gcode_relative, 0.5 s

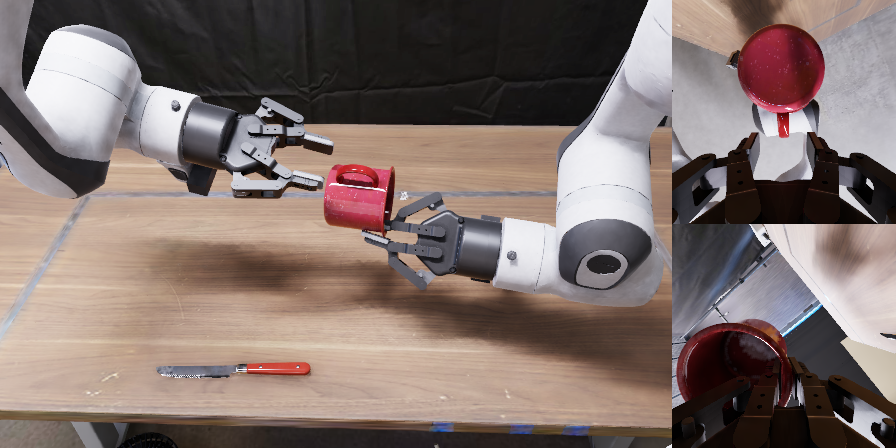R 467 -43 168, 24 97 0, -62 16 -77, 8. L 484 35 265, -15 -97 -19, 89 -22 40, 43. Camera -89 -8 651, 76 2 -65, 2 -100 -1

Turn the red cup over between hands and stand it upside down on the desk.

T1 G91 G1 X0.0 Y0.0 Z0.0 A0.0 B0.0 C0.0 S0.0
T2 G91 G1 X-2.2 Y-25.6 Z-5.9 A-0.1 B0.8 C0.8 S42.8
